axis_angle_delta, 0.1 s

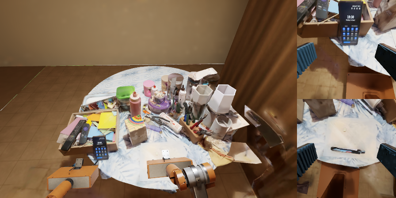R 333 -63 215, 52 4 -85, 9 -100 1, 88. L 340 301 170, 71 4 -70, 5 -100 0, 88. Base. Camera 59 0 852, 73 1 -68, 0 -100 -1

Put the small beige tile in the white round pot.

right position: 0.0 0.0 0.0; rotation: -0.70 -0.58 0.41 0.2
left position: 0.0 0.0 0.0
base: 1.0 0.0 0.0
